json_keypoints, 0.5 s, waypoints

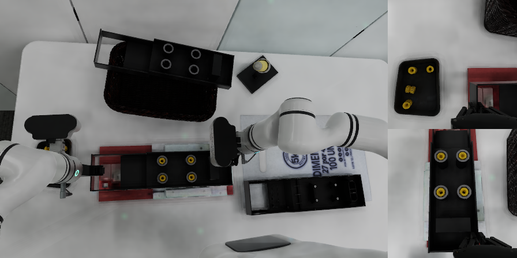R 259 19 82, -1 17 -99, 100 1 -1, 3. L 213 358 69, 3 -14 -99, 1 -99 14, 5. Camera 148 208 858, 22 -14 -97, -4 -99 14
{"right": {"points": [260.1, -1.3, 200.3, 247.8, 19.2, 82.2, 270.7, 19.4, 82.0]}, "left": {"points": [208.8, 374.6, 187.6, 213.1, 345.4, 70.6, 212.9, 370.3, 67.1]}}

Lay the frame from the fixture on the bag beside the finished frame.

{"right": {"points": [264.4, -49.4, 224.5, 254.1, -28.7, 106.3, 274.1, -28.4, 106.3]}, "left": {"points": [211.5, 326.9, 215.9, 216.3, 300.6, 98.4, 216.1, 320.4, 95.7]}}
